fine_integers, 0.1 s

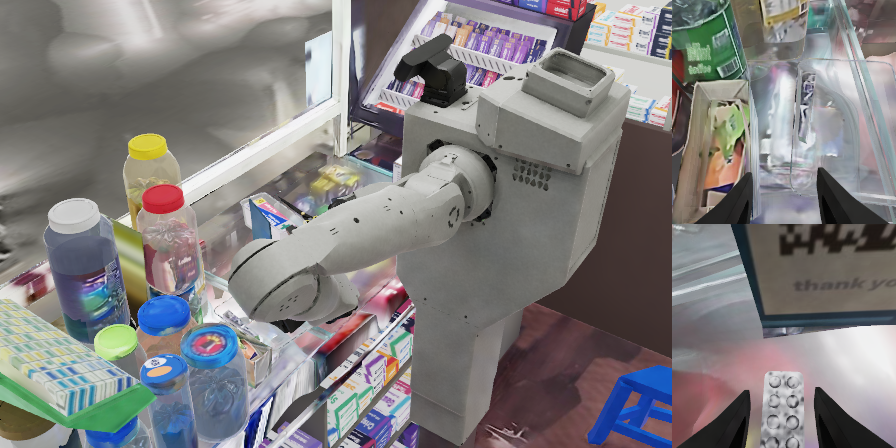R 475 53 14, 32 69 -65, 91 -42 0, 40. L 300 331 155, 82 0 -58, -1 -100 -2, 39. Camera -562 1294 1275, 48 -67 -56, -81 -58 0
47535,5329,1399,-21101,-13446,-9708,3966,30008,33058,15472,-27828,284,-14396,3886

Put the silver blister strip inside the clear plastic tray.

47425,5228,489,-21165,-13488,-9666,4128,29996,33075,15460,-27830,277,-14383,3966
